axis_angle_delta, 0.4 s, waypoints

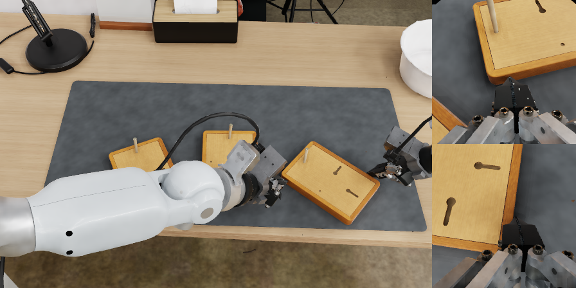R 635 -291 21, 31 49 -81, 85 -52 1, 0. L 610 -113 21, 49 -59 -64, -77 -64 0, 0. Camera 78 17 841, 61 2 -79, 3 -100 0

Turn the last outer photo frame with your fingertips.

right position: -5.1 3.1 0.0; rotation: 0.44 -0.30 -0.85 14.1
left position: 5.0 0.1 0.1; rotation: 0.00 -0.34 0.94 0.3
